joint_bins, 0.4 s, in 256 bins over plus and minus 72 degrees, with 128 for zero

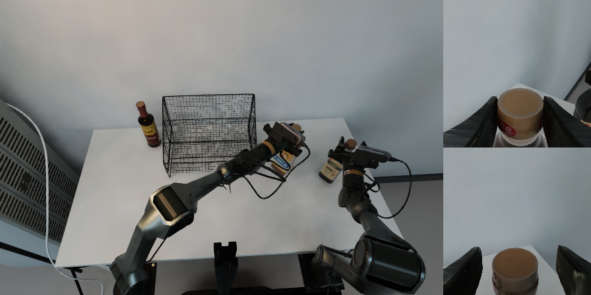R joints -22 70 -21 1 -39 -1, 337 -429 236, 92 -37 -10, -37 -93 0, 62. L joints -55 122 -102 0 -10 -2, 378 -239 268, 59 -80 -15, -81 -59 0, 35. Camera -113 38 908, 57 -4 -82, -7 -100 0

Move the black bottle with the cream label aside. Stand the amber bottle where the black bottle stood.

127 128 128 127 128 129 157 129 135 133 128 125 128 0
